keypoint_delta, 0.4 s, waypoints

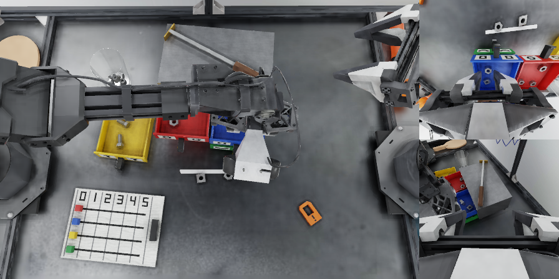R 220 423 267, -68 62 40, 50 -1 87, 76. L 77 602 213, 2 99 17, -99 1 10, 32. Camera 688, -1 96 29, 100 1 0

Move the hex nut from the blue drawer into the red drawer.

R500500500500500500500501500 L500505499493500500501502498
